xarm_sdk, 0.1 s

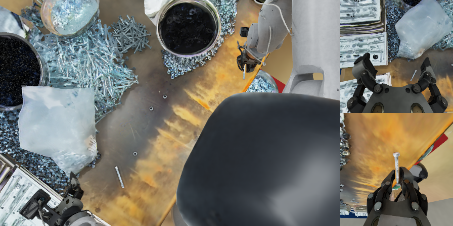R 149 -486 55, 0 -1 -100, -91 -41 1, 11. L 462 255 256, 81 -9 -58, -12 -99 -1, 121. Camera 202 30 1071, 11 -18 -98, -86 -51 0
right.set_servo_cartesian([149.3, -486.1, 55.2, 179.7, -0.4, -65.6])
right.set_gripper_position(75)
left.set_servo_cartesian([462.2, 254.7, 256.0, -179.1, -54.7, -7.8])
left.set_gripper_position(850)

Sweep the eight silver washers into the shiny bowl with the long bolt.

right.set_servo_cartesian([161.0, -485.4, 40.5, 179.8, -0.3, -65.8])
right.set_gripper_position(36)
